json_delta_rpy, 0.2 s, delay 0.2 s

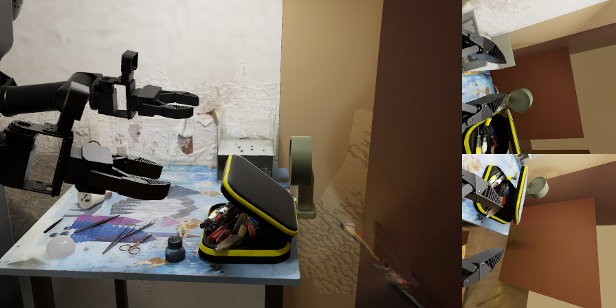R 445 -222 209, 91 27 -31, 28 -96 -2, 75. L 468 242 228, 98 -18 -10, -20 -96 -20, 58. Camera 543 -989 515, 1 95 -32, 100 -2 0

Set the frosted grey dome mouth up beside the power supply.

{"right": {"position": {"x": -34.5, "y": 5.9, "z": -15.0}, "rotation": {"roll": -0.8, "pitch": 1.4, "yaw": 8.0}, "grip": 0.78}, "left": {"position": {"x": 2.2, "y": 12.1, "z": -4.4}, "rotation": {"roll": 15.7, "pitch": -4.4, "yaw": 2.9}, "grip": 0.40}}
